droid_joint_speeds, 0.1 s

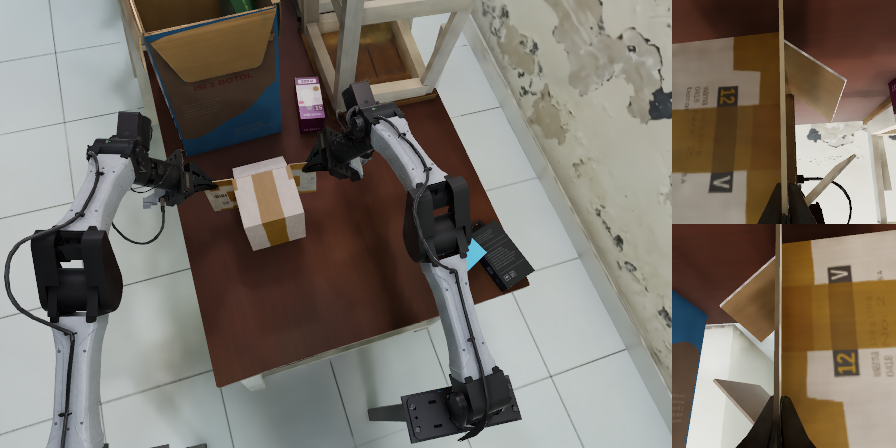R joints 8 160 140 -57 -44 106, 539 -118 188, 6 70 -71, -100 6 -2, 2. L joints -9 161 138 -55 50 -104, 528 95 182, 0 -77 -64, 100 -1 2, 2. Camera 37 4 1103, 36 -16 -92, -19 -98 9

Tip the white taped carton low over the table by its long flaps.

[0.00, -0.01, -0.02, -0.02, -0.01, -0.01, 1.00, 0.00, 0.01, 0.01, 0.01, 0.01, 0.00, 1.00]
